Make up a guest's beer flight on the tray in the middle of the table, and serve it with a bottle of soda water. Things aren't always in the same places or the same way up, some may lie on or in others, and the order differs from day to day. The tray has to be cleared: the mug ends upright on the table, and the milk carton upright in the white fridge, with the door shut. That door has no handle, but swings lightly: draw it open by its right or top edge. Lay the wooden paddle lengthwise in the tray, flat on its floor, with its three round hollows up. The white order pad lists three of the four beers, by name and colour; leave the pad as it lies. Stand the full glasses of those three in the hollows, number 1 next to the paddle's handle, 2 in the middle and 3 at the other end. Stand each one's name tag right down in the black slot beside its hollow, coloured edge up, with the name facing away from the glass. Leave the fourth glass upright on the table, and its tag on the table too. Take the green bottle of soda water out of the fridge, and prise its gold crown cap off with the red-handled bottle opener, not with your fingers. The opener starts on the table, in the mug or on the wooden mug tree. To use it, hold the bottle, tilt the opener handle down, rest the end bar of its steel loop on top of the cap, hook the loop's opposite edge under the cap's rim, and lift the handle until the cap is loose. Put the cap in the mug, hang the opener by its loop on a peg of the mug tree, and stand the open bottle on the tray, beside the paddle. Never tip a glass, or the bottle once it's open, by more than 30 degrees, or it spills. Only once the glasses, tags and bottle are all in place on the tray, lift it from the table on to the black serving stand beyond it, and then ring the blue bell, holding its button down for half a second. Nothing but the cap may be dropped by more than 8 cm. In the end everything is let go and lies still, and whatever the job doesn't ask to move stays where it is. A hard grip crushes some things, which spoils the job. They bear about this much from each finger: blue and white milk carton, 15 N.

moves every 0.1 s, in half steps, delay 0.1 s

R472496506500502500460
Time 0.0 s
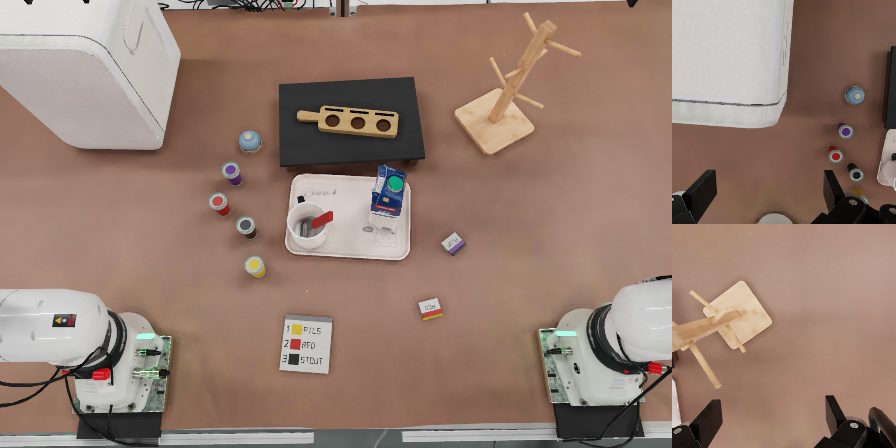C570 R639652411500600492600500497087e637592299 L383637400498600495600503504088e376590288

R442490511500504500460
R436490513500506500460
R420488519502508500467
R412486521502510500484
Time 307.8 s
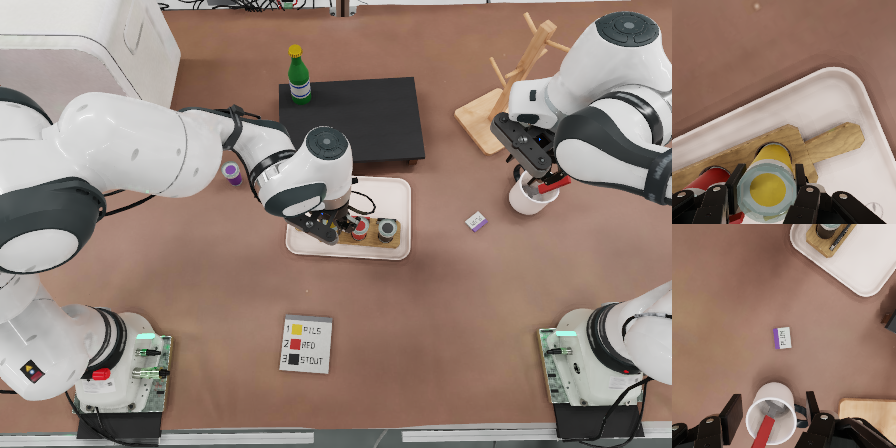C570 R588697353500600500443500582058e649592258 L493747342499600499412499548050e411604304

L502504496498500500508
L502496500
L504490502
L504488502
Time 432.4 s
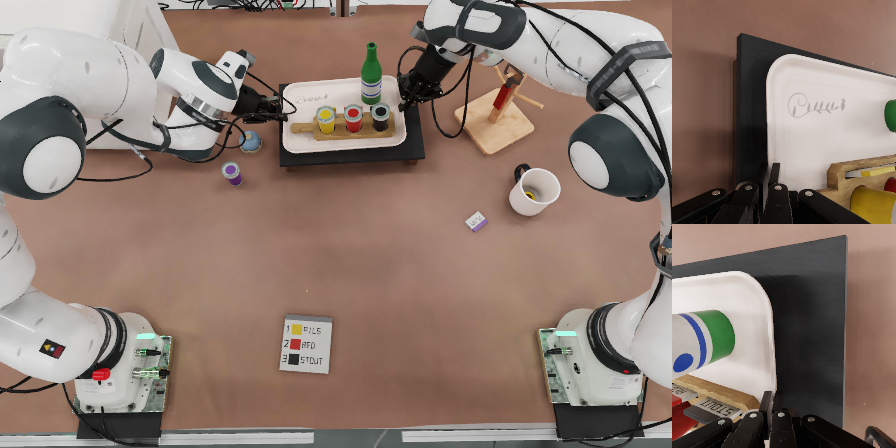C570 R537735417460590481591542503005e599620329 L463738414559578520579439504006e397608321

R494530508 L512498510
R494530508 L512496512
R492528508 L510496512
R492528508 L510498512
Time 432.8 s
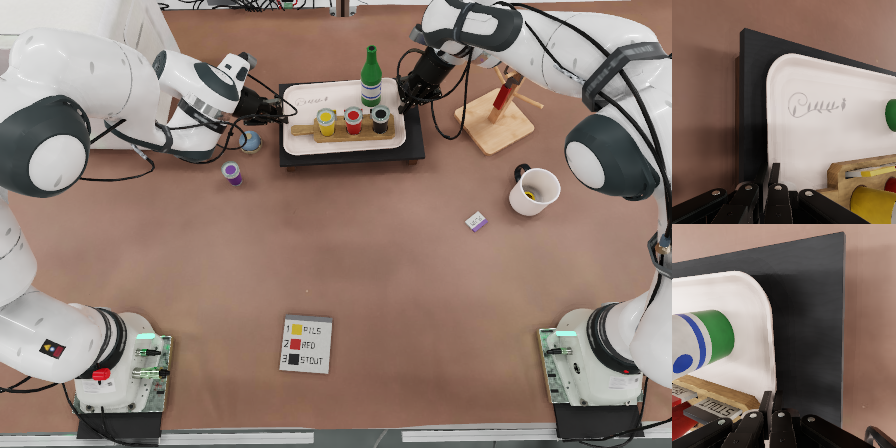C570 R537737417460590481591541503005e599621329 L463740413559578520579439504006e397609322

R492530510 L510500512
R492530510 L510500512
R492530510 L510502512
R492530510 L510502512
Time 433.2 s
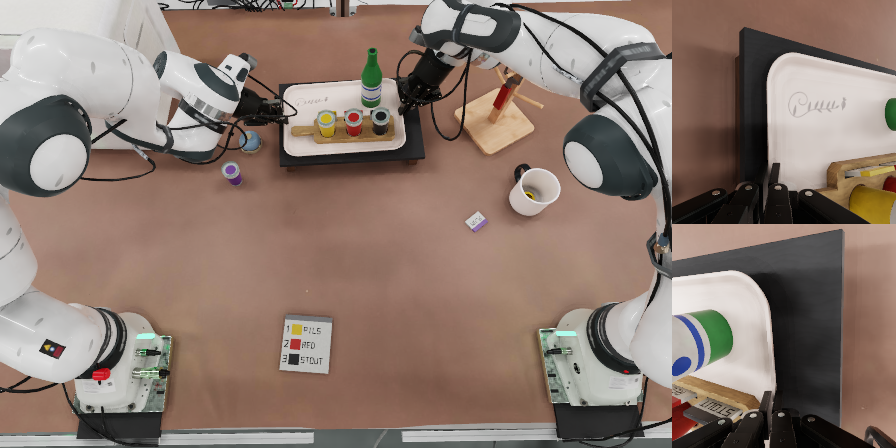C570 R537739417460590480591541503005e599622330 L463741413559578520579439504006e397609323

R492526510 L510502512
R492524510 L510500512
R492522510 L510500512
R490520510 L510500512
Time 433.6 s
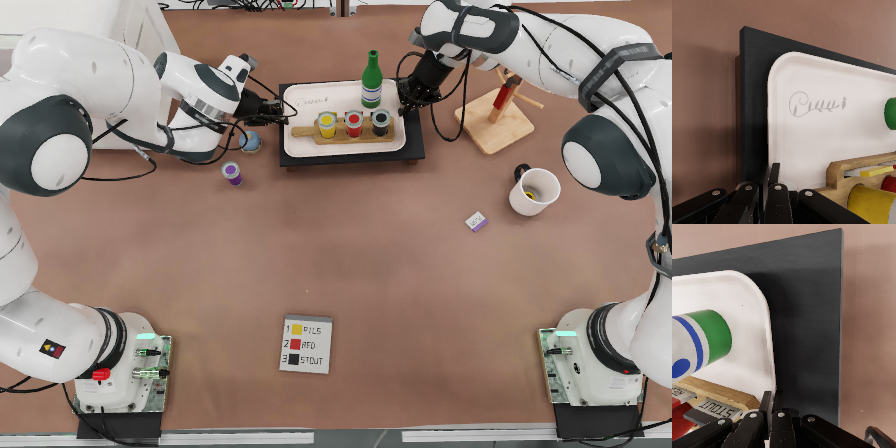C570 R537740417461590480591541503005e598622330 L463741413559578520579439503005e398609323

R490518510 L510498512
R490514508 L510498512
R490508504 L508498510
R488504502 L508500508
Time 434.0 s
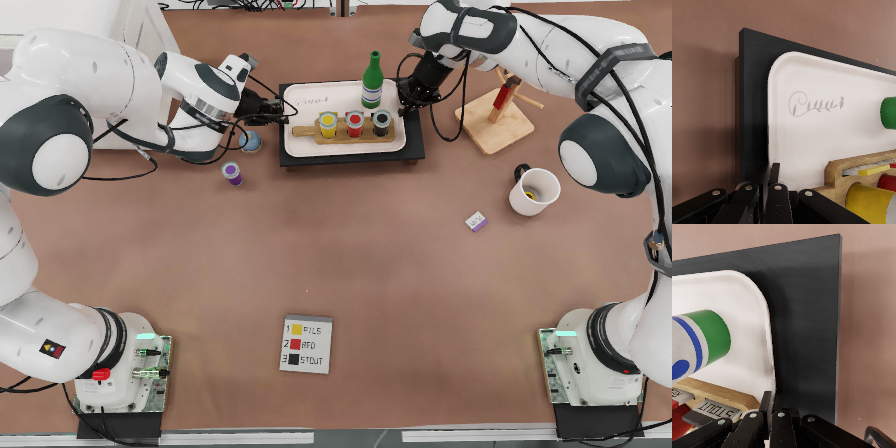C570 R537741418461590480591541504005e598624331 L463741414559578520579439503005e398610323

R488504500 L508500506
R488504500 L508500506
R490504500500500502514 L508498506500498498514
R492502500500500502510 L506496504500498498510
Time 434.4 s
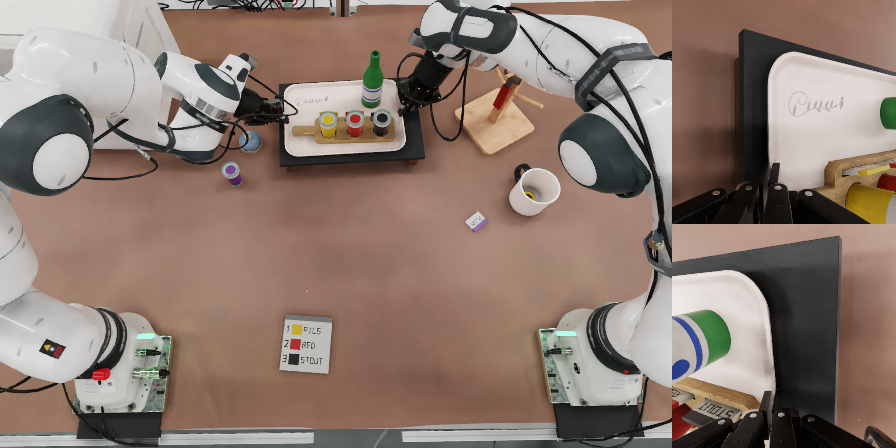C570 R537741418461590480591541504005e598624332 L463741414559578520579439503005e398610323

R492502500500500502510 L504496504500498498510
R504506498 L496498500
R506504498 L496498496
R506502498 L494496494
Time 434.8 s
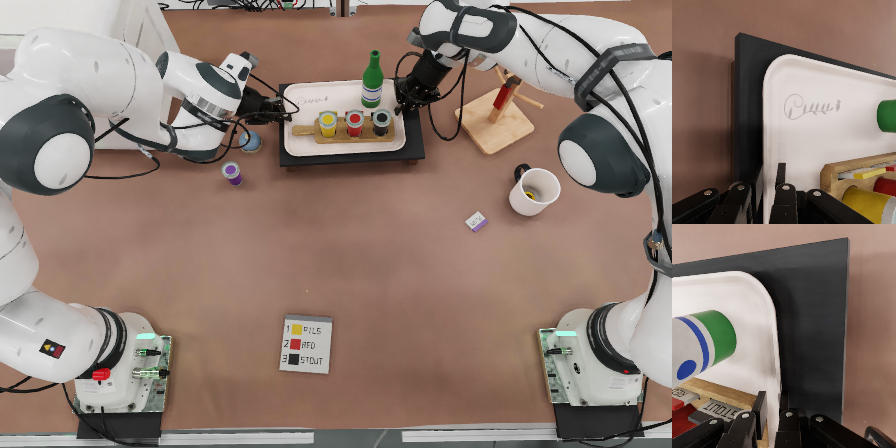C570 R536741418459589480591542504015e598624332 L464741415560577521579438504015e398610323

R508502498 L494496494
R510500498 L494496494
R510500498 L482478490
R510500498 L470460486
R518482500 L454446480500504506500
R526464504 L438432473498508510500
R532444504 L428442465496516522500
R540426500 L420462457494524534500
R540414472 L420488453494526540500
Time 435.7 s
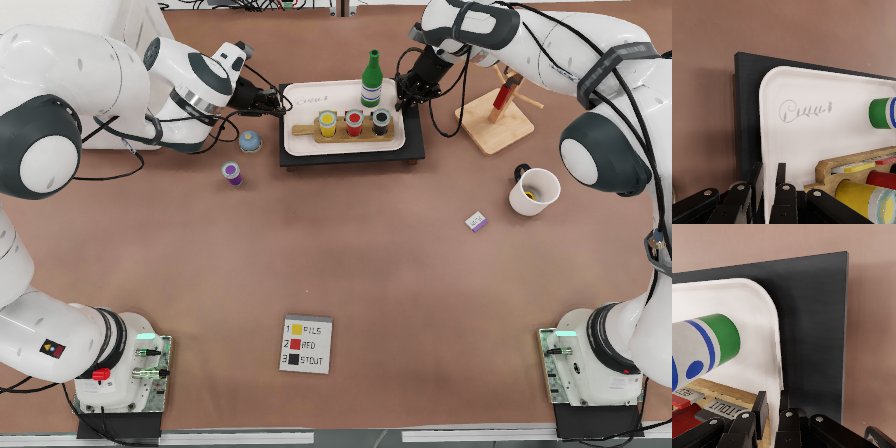C570 R536736421458589482590544505015e600622331 L459733416556581518583444497015e396606320

R545416444 L428508453494526542500
R545436432496500494500 L442514457494520534500
R545448412494500492500 L448514462496518532500
R543454396494502490500 L448512466496518532500
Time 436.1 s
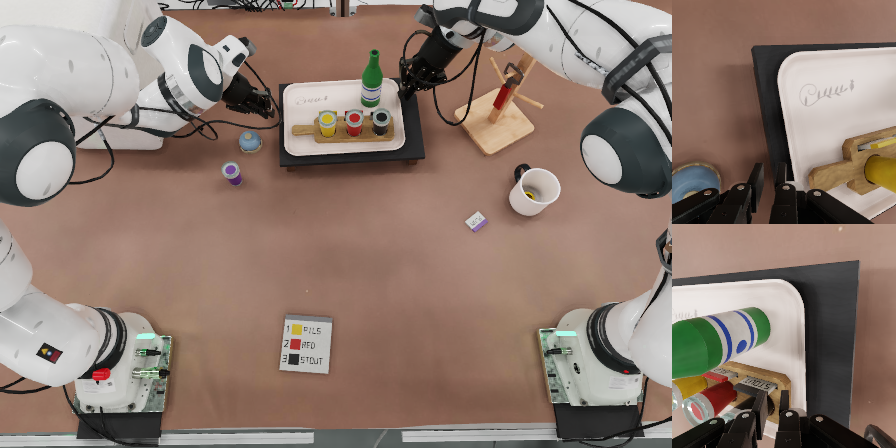C570 R537725419455588482588546506015e603617327 L453734414545589511589457487015e396605317

R541452388494502488500 L444514467496518534500
R541466406496502488500 L452510472496512526500
R541462408498504488500 L452508476496512526500
R543462408498504488500 L450510478496514528500
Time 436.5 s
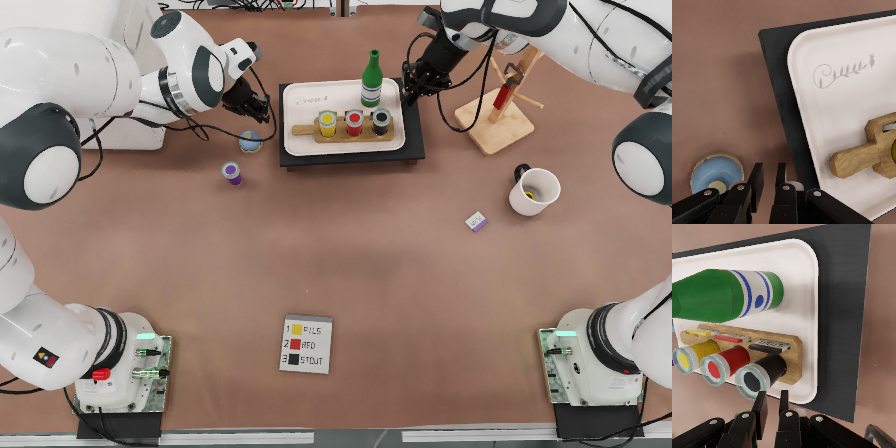C570 R537717409455587480588547506015e606608320 L450736411534594506592468479015e397605316

R543458400498504488500 L446510480496516532500
R541468416498504490500 L456508484498512526500
R541464414498506490500 L458508488498512526485
R543464410498506490500 L456512488498514528485
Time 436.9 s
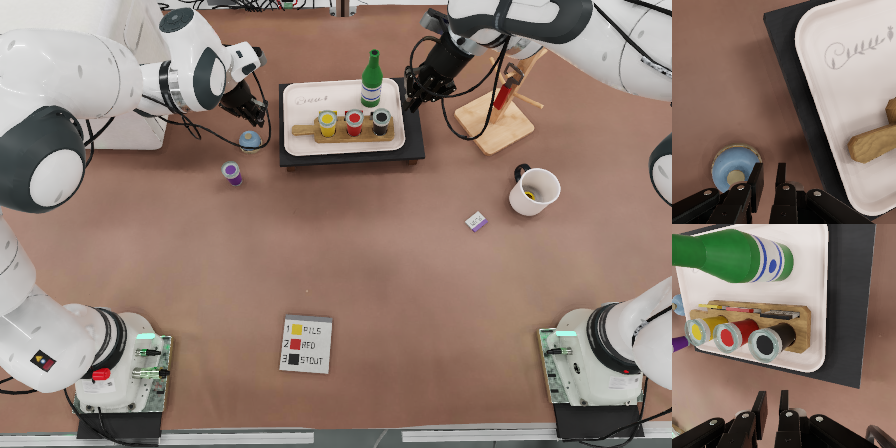C570 R537709398456587480588546506015e612601311 L446738409523597503593479470014e399605315

R543458402498506490500 L450514490498514532487
R539470416500504490500 L456512494498510526500
R543468412500504490500 L460512496498508524500
R547468408500504490500 L460514496498508524500
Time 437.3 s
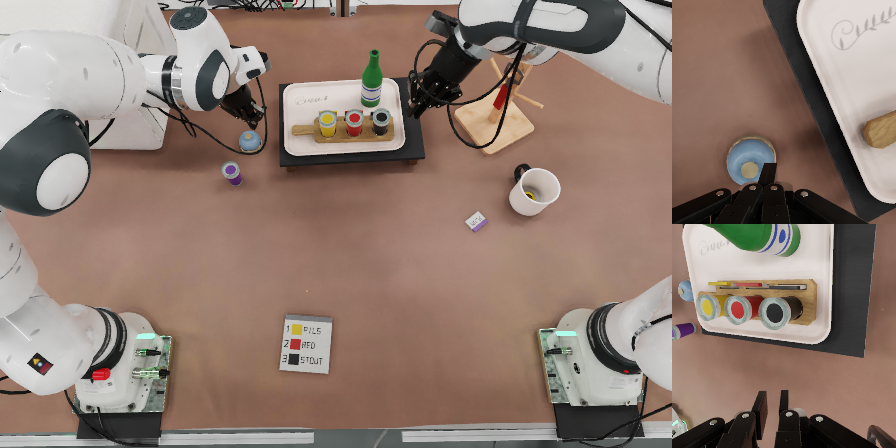C570 R537701389456588480589546506015e618596303 L443739408514599501592487463000e400605315

R551464400498504492500 L458514496500510526500
R547474416498504492500 L462510496500506522500
R561480417500504492500 L466508496500504518500
R575486415500504492500 L466506498500502516500
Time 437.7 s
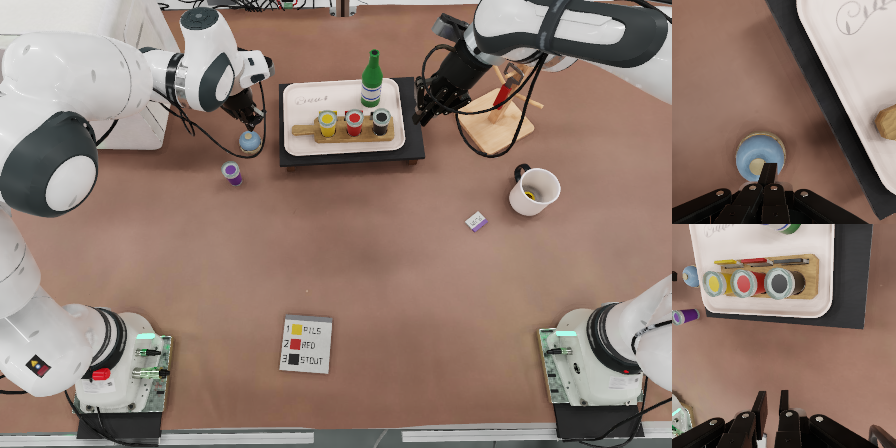C570 R539696381457588480589545506015e624593297 L442740408508600500590493458000e402606315

R585488407500504492500 L464506498500502516500
R573494421500504494500 L466504498500500516500
R583502427500504494500 L468504498500498514500
R597510431500504494500 L472504498500496512500
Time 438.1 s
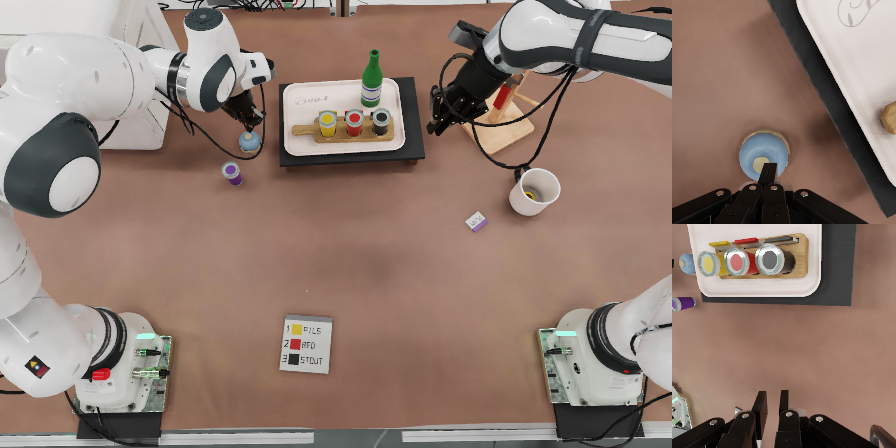C570 R547691372457588480589545506015e633590288 L441740407505600500590496456000e402606315

R611518433498504492500 L472504500500496510500
R597518443498506494500 L470502500500496510500
R599518443498504494500 L470502500500498510500
R603520441500502494500 L476502500500498508500
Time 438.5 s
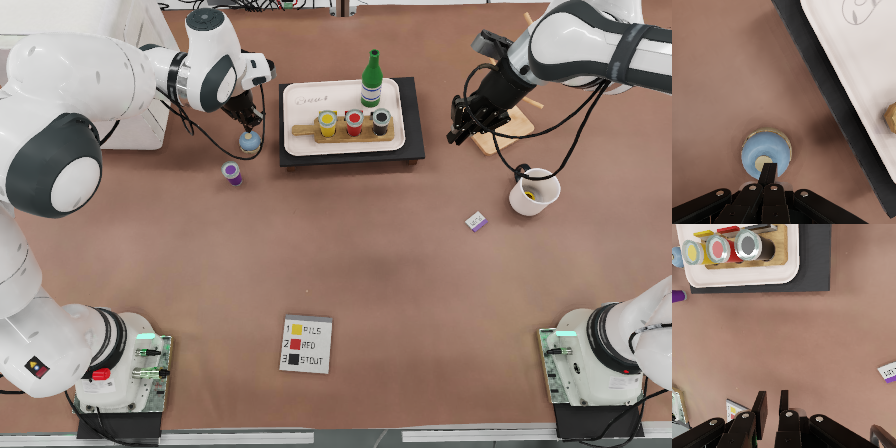C570 R556692368457588480589544505015e640589283 L439741407503600500590497456000e403606315

R607522439 L486500498
R613524433 L494500496
R611522433 L498500496
R595520435
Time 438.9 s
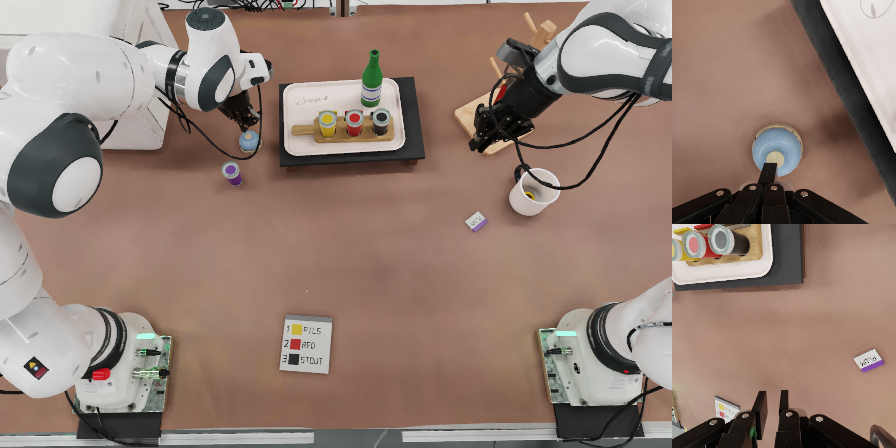C570 R569693363459589482590543504015e648590275 L437741407500600500590500457000e403606315

R585518437
R573516441
R567518445
R556518451
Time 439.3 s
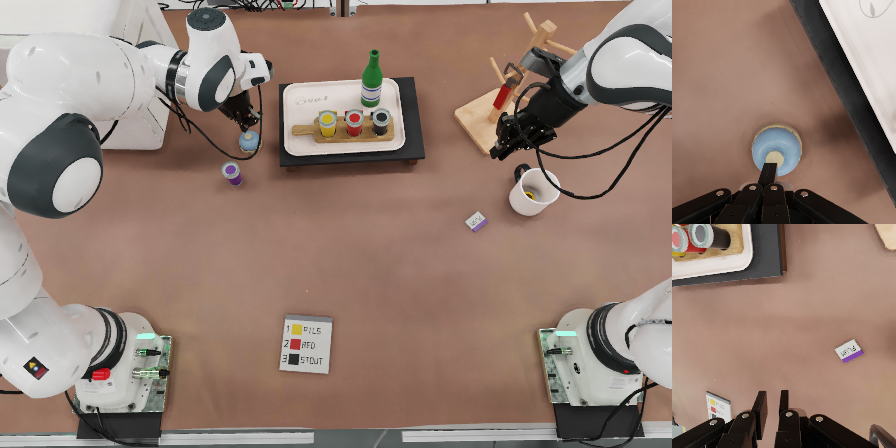C570 R578694360458589482590543503015e653591269 L437741407500600500590500457000e403606315

R550518452
R546518454
R544518454
R544516456
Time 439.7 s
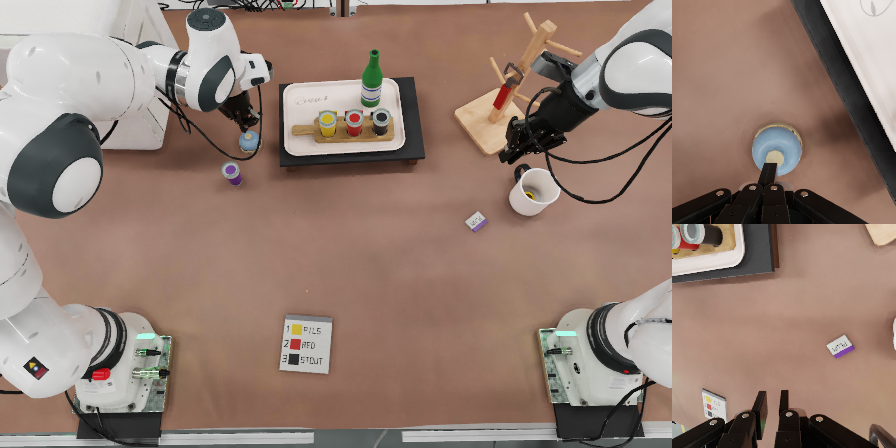C570 R581694358458589482590543503015e655592267 L437741407500600500590500457000e403606315

R540516458
R540514458
R538516458
R534516458
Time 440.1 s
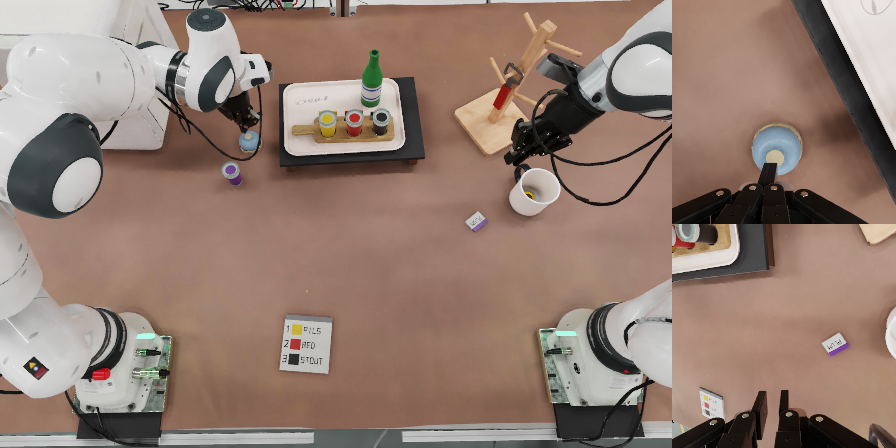C570 R584694357458589482590543503015e656592265 L437741407500600499590500457000e403606315

R530516460
R528514462
R526514462
R526514464
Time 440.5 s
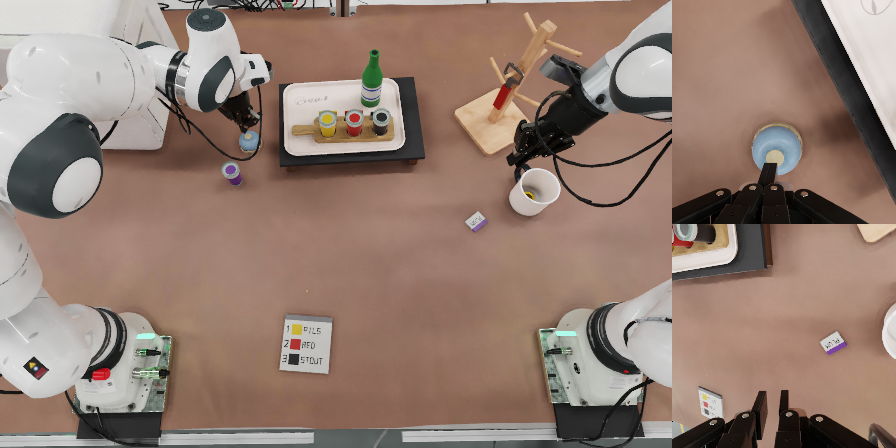C570 R585695357459589482590543503015e657593264 L437741407500600499590500457000e403606315

R520512468
R512506478
R504500488
hold
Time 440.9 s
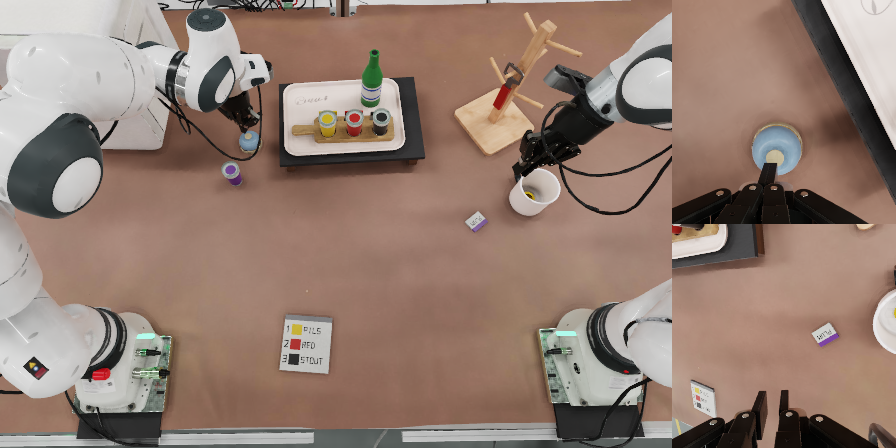C570 R588697352459589481591542505015e659594262 L437741407500600500590500457000e403606315

hold
R498502506
R498502506
R498502506
R498502506
R498502506
R498502506
R498502506
R498502506
R498502506
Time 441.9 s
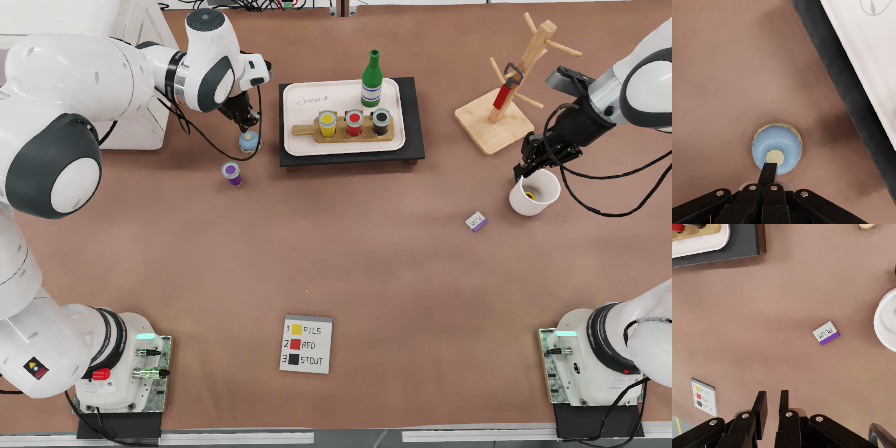C570 R588696352459589481590543505015e660594260 L437741407500600500590500457000e403606315

R498504504
R498504504
hold
hold
hold
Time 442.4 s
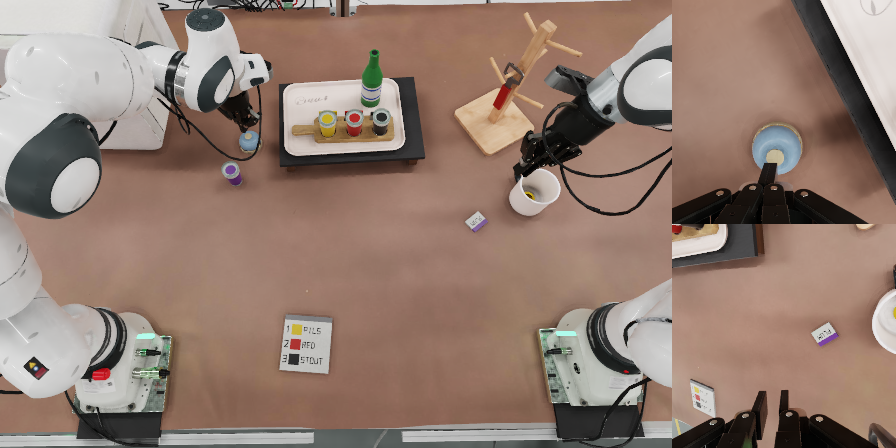C570 R588697353460589481591542505015e659594261 L437741407500600500590500457000e403606315

R498498498
R498498498
hold
L502510502
L504516502498500502500
L504524502
L506530504498502504500
L506530506
L506534508
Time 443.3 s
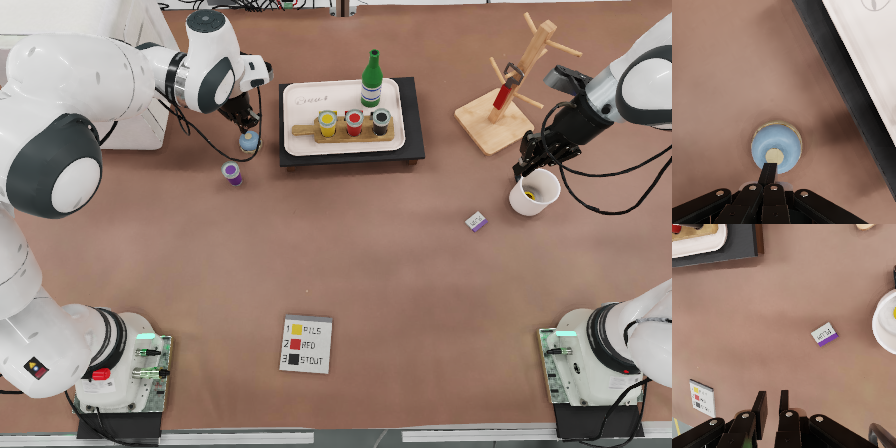C570 R588697353460590480591542505015e659594262 L437741406500600499590500457000e403606315

L508534512
L508532512498502504500
L510530514
L510528516
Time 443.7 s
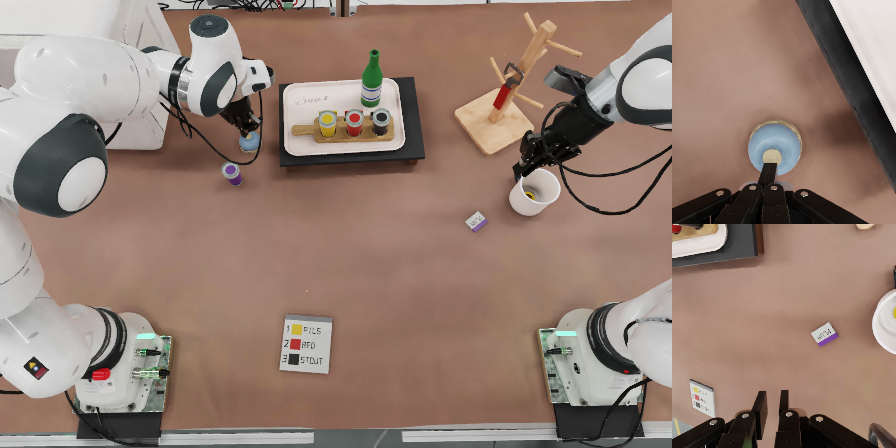C570 R588697353460590480591542505015e659594262 L437744405499600498590500456000e404607316

L510524518
L510520518
L510518518
L510516518
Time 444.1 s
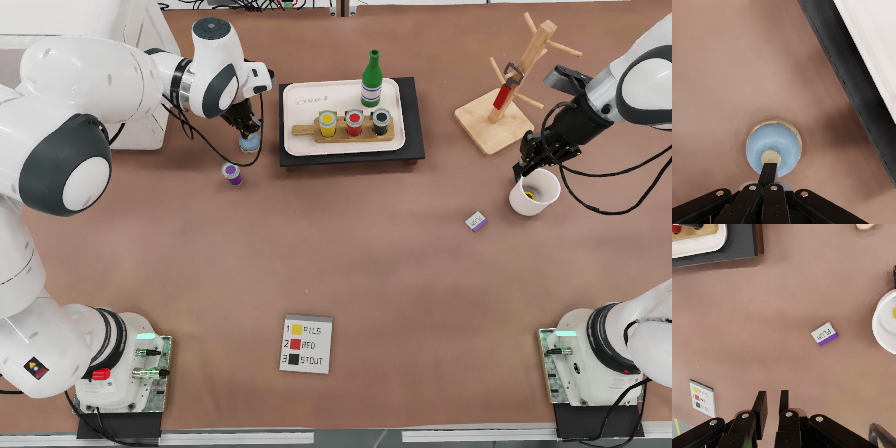C570 R588697353460590480591542505015e659594262 L437746405498600498590500456000e405608317

L510514518
L508514516
L506512512
L504508506
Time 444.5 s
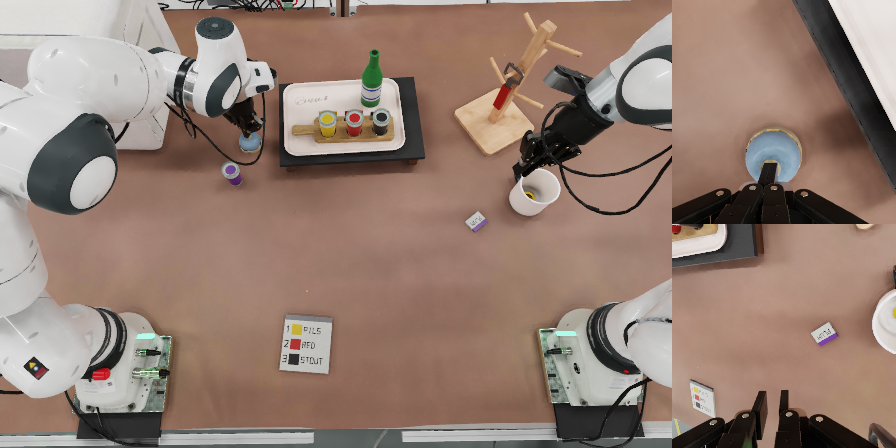C570 R588697353460590480591542505015e659594262 L438747407498600498590501455000e406609318

hold
L500496498
L498494494
L498496492
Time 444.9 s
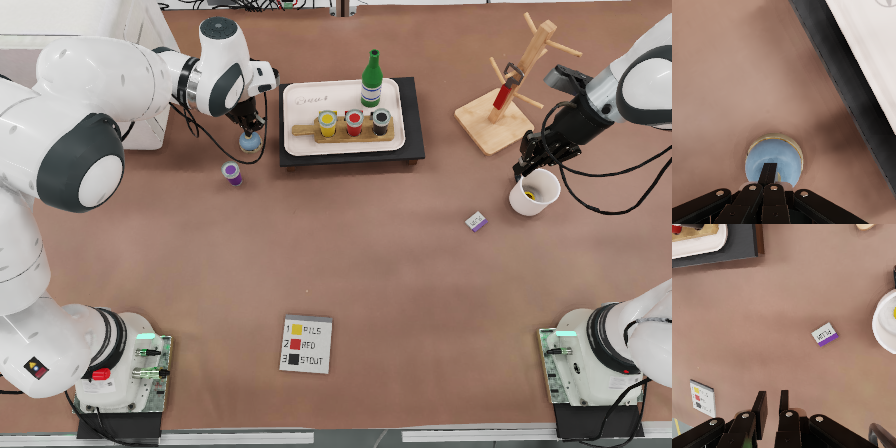C570 R588696353460589481591542505015e659594262 L438748409498600499589502455000e406611319

L500496492
L500496494
L500496494
L500496494
L500496494
L500496494
L500496494
L500496496
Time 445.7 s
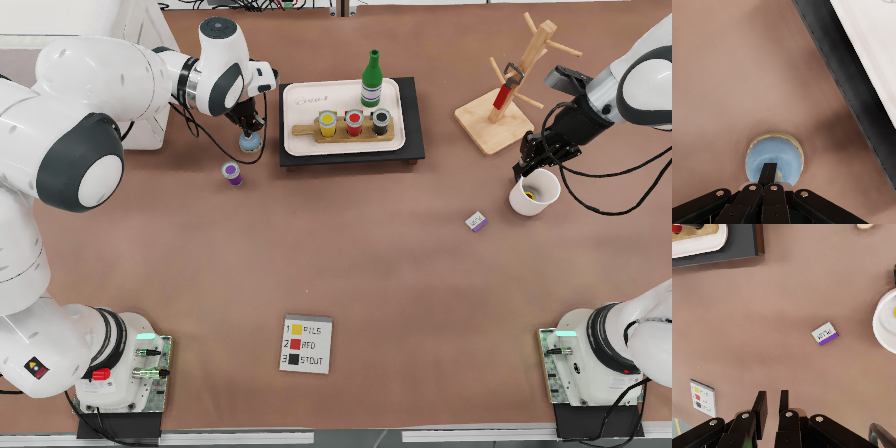C570 R588697352460589481591542505015e659594262 L438748408497600498589501455000e406611319

L500496496
L500496498
L500498496
hold
hold
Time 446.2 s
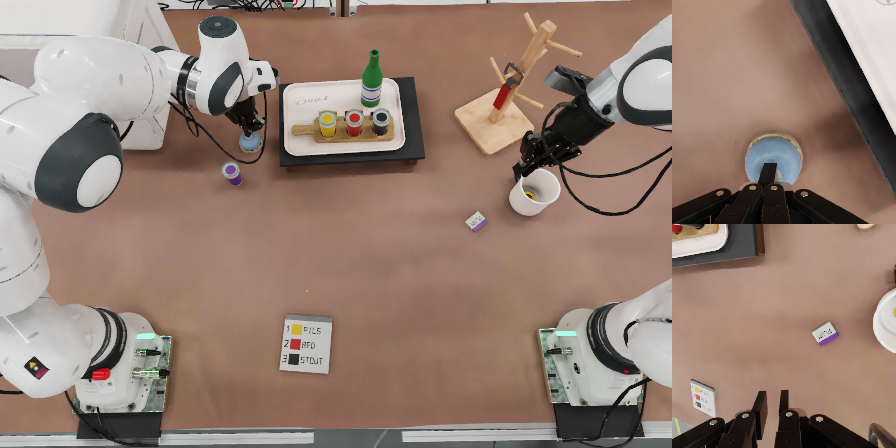C570 R587696352460589481591542505015e659594261 L438747408498600498590501456000e406610319

hold
L498504498
L498506498500500502500
L498508498
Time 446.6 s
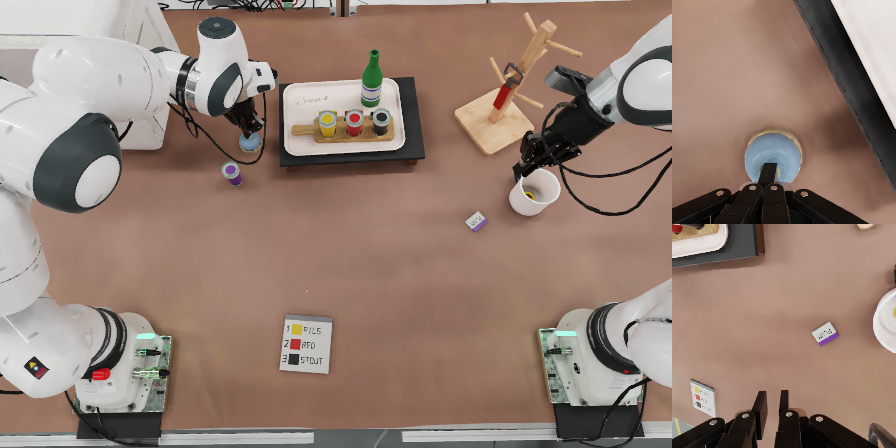C570 R587696352460589481591542505015e659594261 L438748407498600497590501456000e406610319

L498510500
L498512500500500502500
L498514500
L496518498498500504500
L494520496
L494520498
L496520498
L496520498
L496520498
L496520498
L496520498
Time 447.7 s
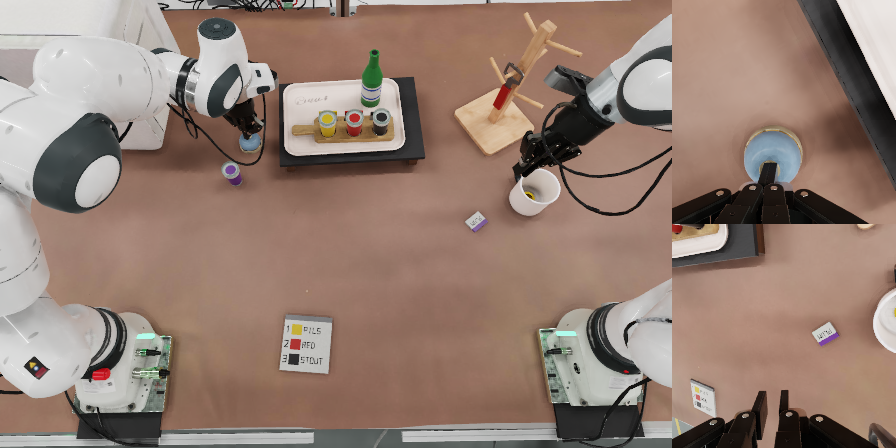C570 R587696352460589481591542505015e659594261 L437748407497600497590501456000e406610319

L496518500
L498516502
L498514502
L498514502
L498514502
L498514502
L498514502
L498514502
R500500500500500500540 L500508504
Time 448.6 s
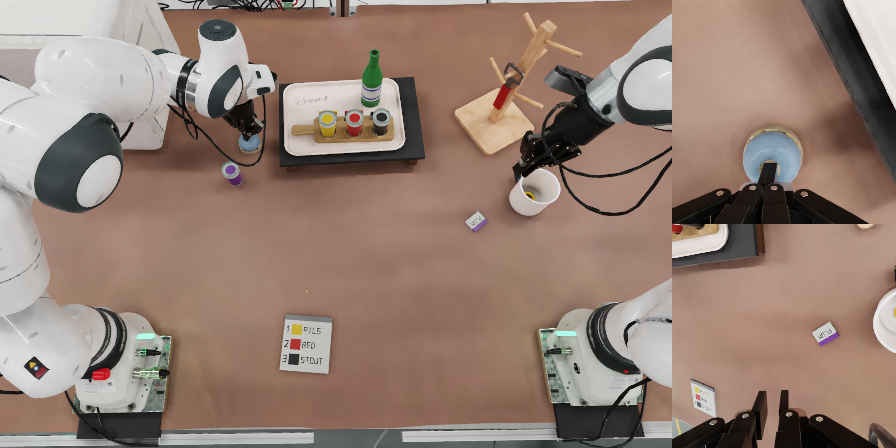C570 R587696352460589481591542505015e659594261 L437749406497600496590501456000e406610319

R500500500500500500540 L502504506502500502500
R500500500500500500540 L504498508
R500500500500500500540 L506494510504500500500
R500500500500500500540 L508490512
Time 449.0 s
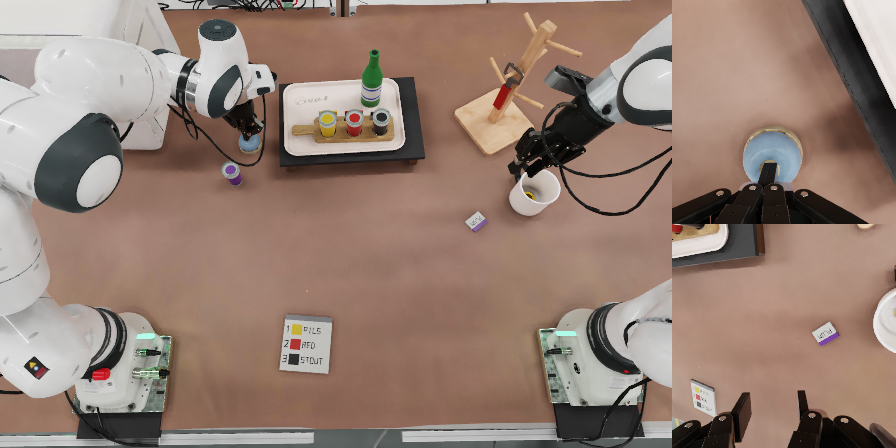C570 R587696352460589481591542505050e659594261 L437749406497600496590501456000e406610319

R500500500500500500531 L508484514
R500500500500500500517 L510466514506500498500
L510448516506500496500
L506428506508504494500
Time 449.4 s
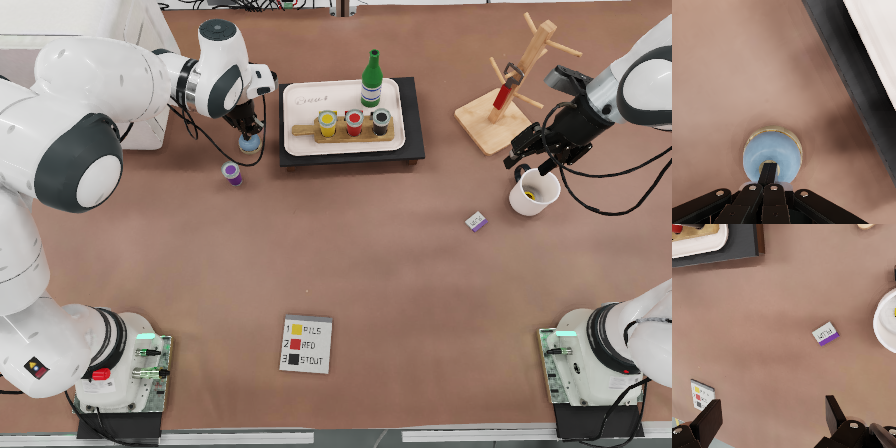C570 R587696352460589481591542505087e659594261 L437748406497600497590501457000e406609318

L500410496508506494500
L488404468506516496540
L477404442504526498540
L469408426504534498540
